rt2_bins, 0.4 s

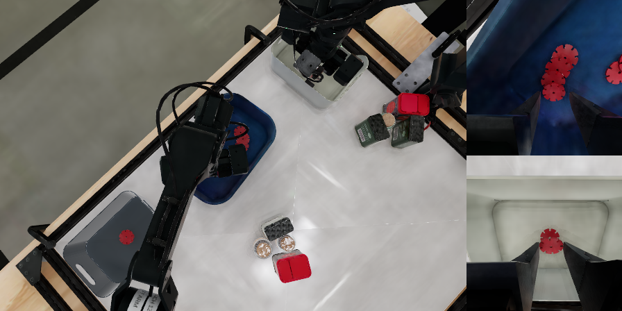R 243 -312 42, -2 1 -100, 100 9 -2, 30. L 239 42 25, -1 4 -100, -57 -82 -3, 38. Camera 140 48 755, 11 -10 -99, -70 -72 -1

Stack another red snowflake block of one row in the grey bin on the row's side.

0 128 129 116 128 128 128 191 128 127 123 128 128 128 144
